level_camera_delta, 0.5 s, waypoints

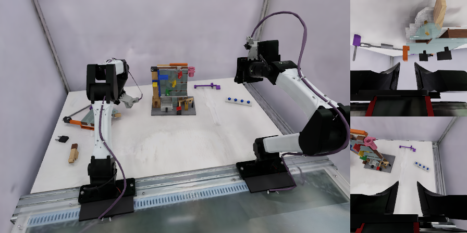R 292 456 823, -20 44 88, 98 0 22, 54. L -370 631 916, -48 87 10, -23 -1 -97, 42. Camera 727, 0 63 77, 100 0 0

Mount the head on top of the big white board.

R500500500500500500499 L488534505502500500499
